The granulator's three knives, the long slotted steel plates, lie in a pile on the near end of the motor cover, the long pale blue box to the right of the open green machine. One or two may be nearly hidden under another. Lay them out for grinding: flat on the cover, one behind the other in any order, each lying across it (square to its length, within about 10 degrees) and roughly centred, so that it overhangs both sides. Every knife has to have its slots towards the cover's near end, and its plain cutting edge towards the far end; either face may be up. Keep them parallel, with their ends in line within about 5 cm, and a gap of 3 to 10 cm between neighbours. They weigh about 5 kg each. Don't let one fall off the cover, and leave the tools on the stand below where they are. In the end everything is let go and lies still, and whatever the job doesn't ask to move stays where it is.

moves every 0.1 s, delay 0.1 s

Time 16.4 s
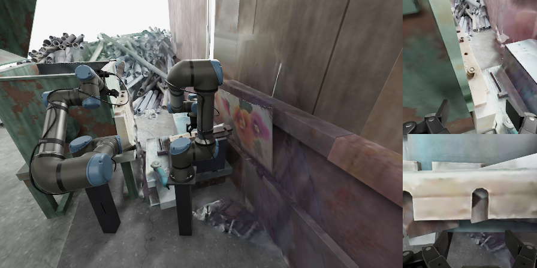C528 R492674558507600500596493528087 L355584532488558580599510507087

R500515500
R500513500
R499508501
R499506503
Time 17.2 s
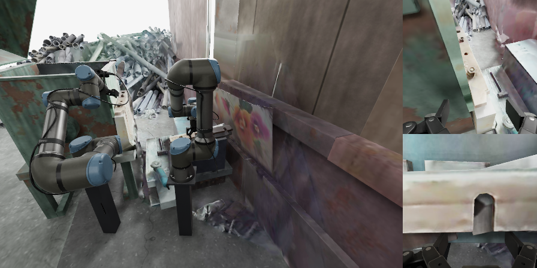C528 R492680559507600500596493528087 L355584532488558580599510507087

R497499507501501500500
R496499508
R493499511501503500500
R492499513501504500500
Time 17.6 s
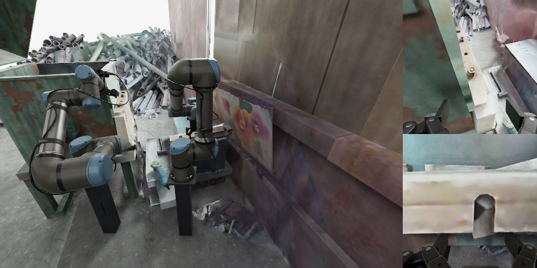C528 R491680561507600500596493526087 L355584532488558580599510507087

R490499516500506500500
R490499517499506500500
R489498519497507499500
R489498518496507499500
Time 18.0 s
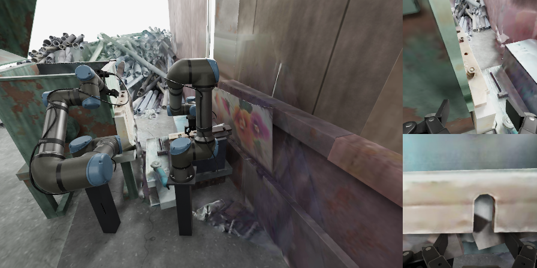C528 R487680566508600497598493519087 L355584532488558580599510507087

R490498516495506499500
R492499514495505499500
R493498513496504499500
R493498513497504499500
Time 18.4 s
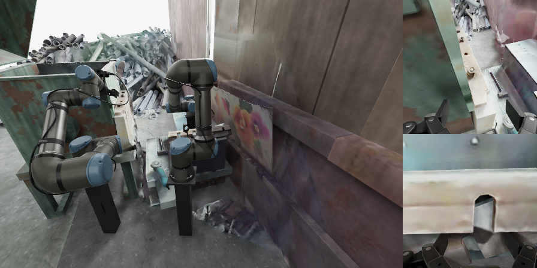C528 R484679571509599490599492512087 L355584532488558580599510507087

R493498512497504499500
R494500511497504498500
R494500512498504498500
R494501512499503498500
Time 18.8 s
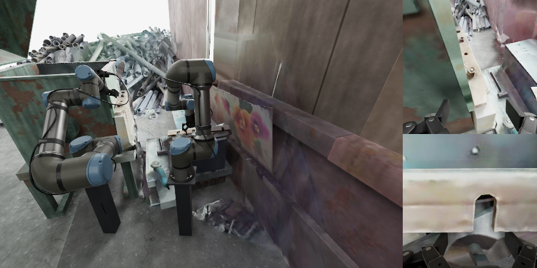C528 R482679574510598486599491507087 L355584532488558580599510507087

R494501512500503498500
R494502510500503497500
R495501510501504497500
R495501510501503498500
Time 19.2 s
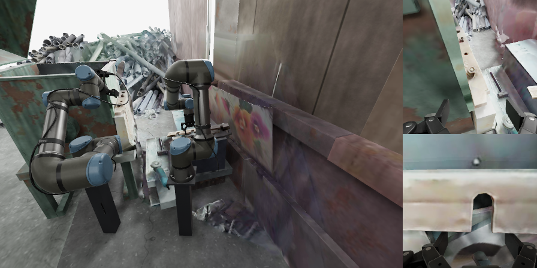C528 R480680578513598485599487503087 L355584532488558580599510507087

R494501511500503498500
R494501512500503498500
R493501514500505498500
R493502515501506499500
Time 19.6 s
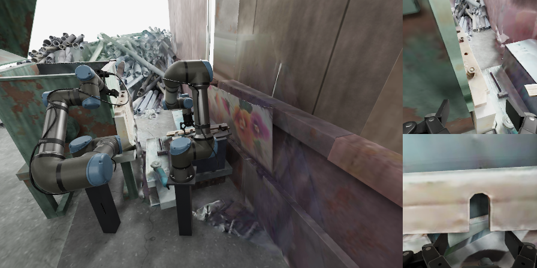C528 R479680582515598484599485499087 L355584532488558580599510507087

R491503518501506499500
R491503518501506500500
R492504519500504500500
R493505519500503500500
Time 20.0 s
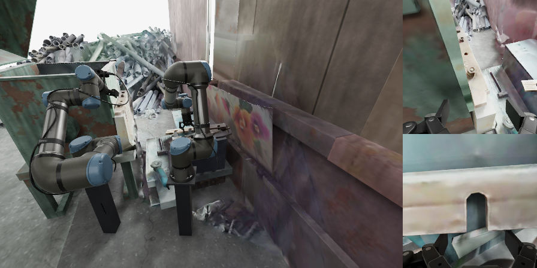C528 R475681588514598484598485492087 L355584532488558580599510507087

R494507519501501500500
R495507518503501500500
R494506519504500501500
R494505520505500501500
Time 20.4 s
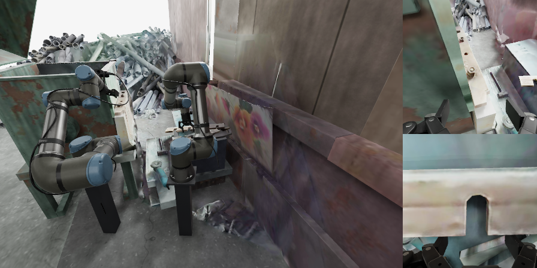C528 R474684594514598486598485490088 L355584532488558580599510507087

R494504521506500502500
R494504520507500503500
R494503521507500504500
R495503520506500505500
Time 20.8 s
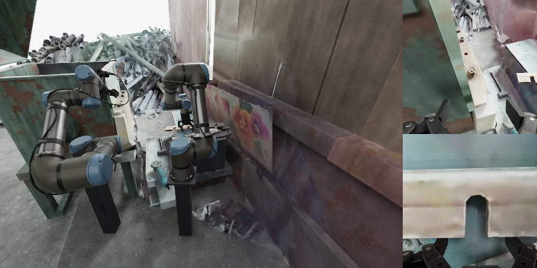C528 R471685601510599494599489489088 L355584532488558580599510507087

R495502519505500504500
R495501521505500503500
R495500521504500502500
R496500520
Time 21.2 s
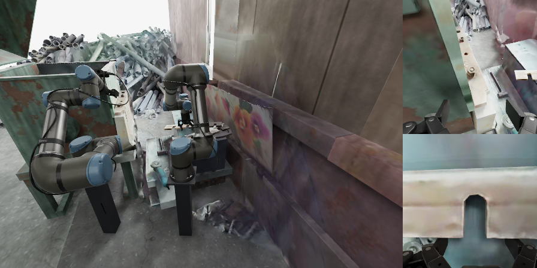C528 R469686607506600499599494489088 L355584532488558580599510507087

R497499517
R497499514
R498499512
R497499513
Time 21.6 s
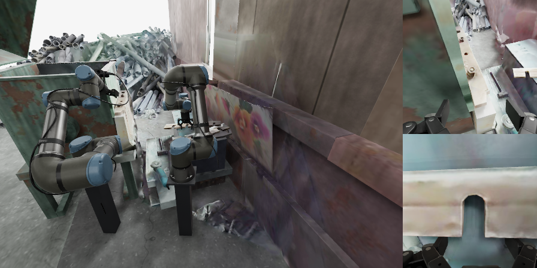C528 R468686612506600499599494489088 L355584532488558580599510507087

R498500513
R498499513
R498499513
R498499513
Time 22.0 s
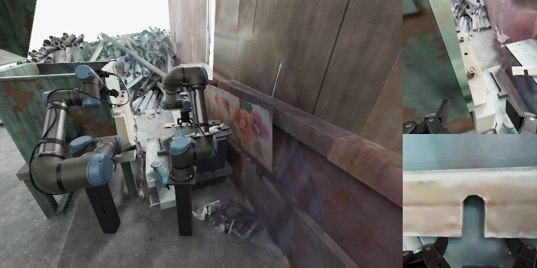C528 R467686616506600499599494489088 L355584532488558580599510507087

R498500513
R499499512
R499499513
R499499513
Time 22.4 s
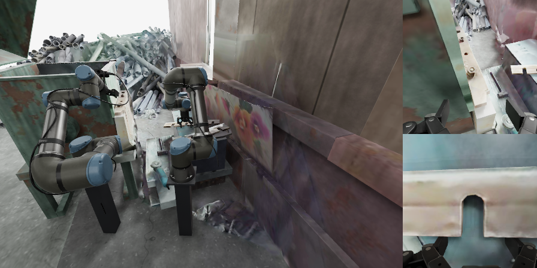C528 R467686619506600499599494489088 L355584532488558580599510507087

R498499514
R498499512
R499499513
R499499512
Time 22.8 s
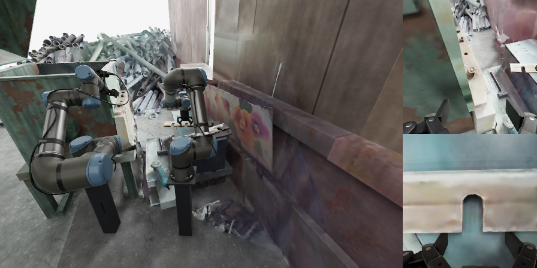C528 R466686624506600499599494489088 L355584532488558580599510507087

R500499509
R500499505
R501500502
R501500502
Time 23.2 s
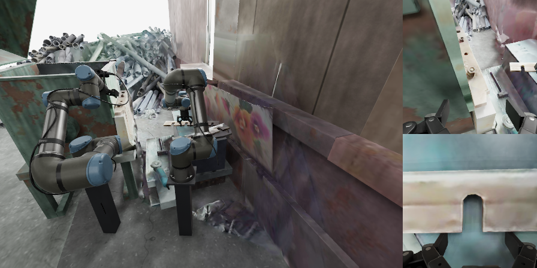C528 R466686625506600499599494489088 L355584532488558580599510507087

R501500502
R501500502
R501500502
R501500502
R503500500
R506500497
R507499499
R507498501500501501500
R504498505
R502499505
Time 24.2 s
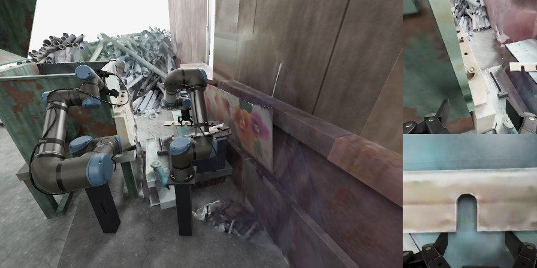C528 R468685624505600499599495488088 L355584532488558580599510507087

R500500509
R500499511
R501499515501497500500
R501498517501495499500
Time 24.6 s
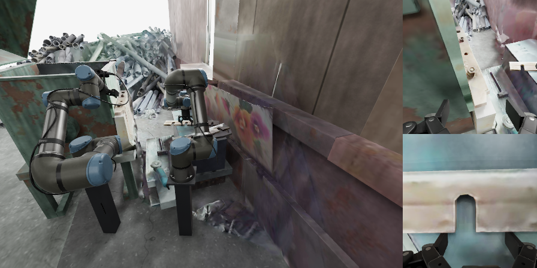C528 R468685627505600499599495489088 L355584532488558580599510507087

R501498521501494499500
R500498523500495499500
R498499523500497500500
R498499523
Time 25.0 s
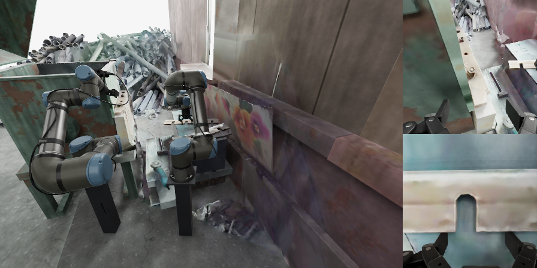C528 R468685634506600499600494496088 L355584532488558580599510507087

R497499523
R497498523
R497499523
R498499522
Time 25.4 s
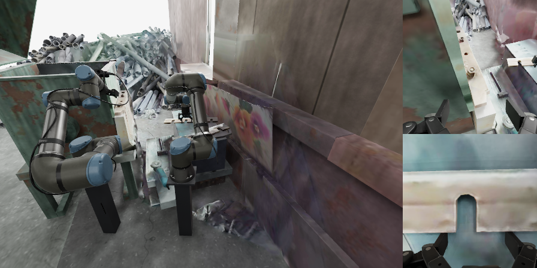C528 R466685643506600499600494495088 L355584532488558580599510507087

R498499525
R497499526
R496499529
R496499529
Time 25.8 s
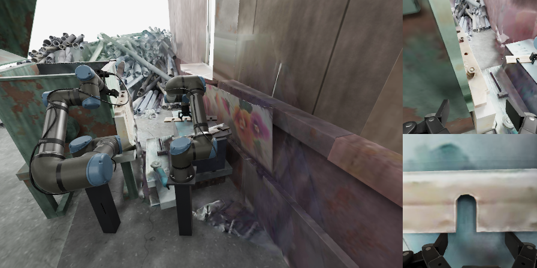C528 R465684650506600499600494495088 L355584532488558580599510507087

R497498531502500500500
R497499531
R497499531503498500500
R497499531503497500500
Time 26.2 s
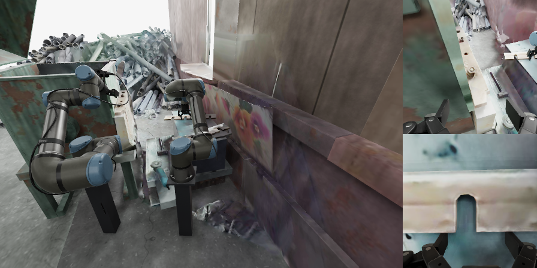C528 R464684661506600501600494496088 L355584532488558580599510507087

R498499530503494500500
R498498531503492500500
R498499530503490500500
R497498531503490500500
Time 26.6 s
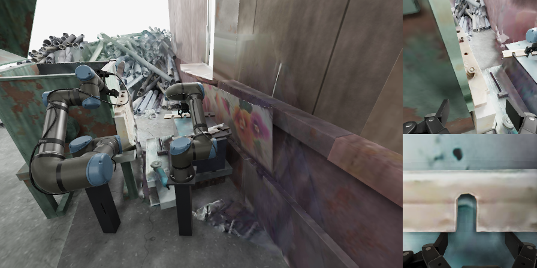C528 R463684672505600505600494505088 L355584532488558580599510507087

R496499530503490500500
R494498531504490500500
R493499529503491500500
R492499530503491500500
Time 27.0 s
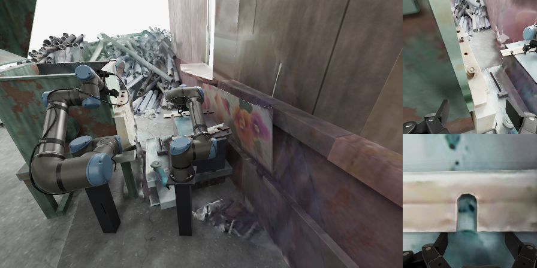C528 R461683682504599509598494517088 L355584532488558580599510507087

R491499527502492500500
R490500524502492500500
R491500518501496500500
R493500514
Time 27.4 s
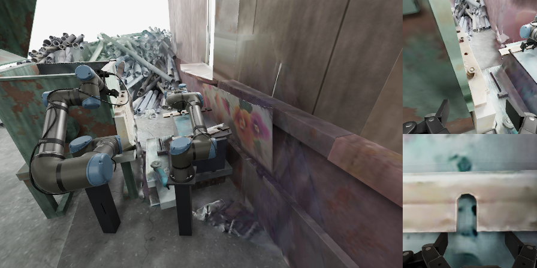C528 R458683691504599512596493525088 L355584532488558580599510507087

R496500507
R498500504
hold
hold
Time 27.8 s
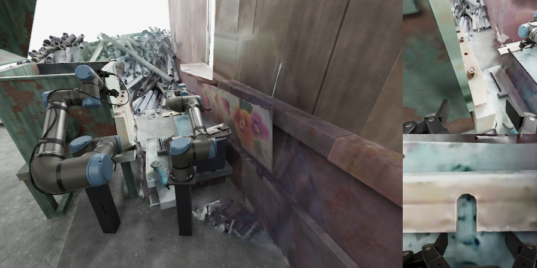C528 R457683692504599512597493525088 L355584532488558580599510507087

hold
R500494496
R501488493
R503475482
R505467476500499500500
R510468456499498500500
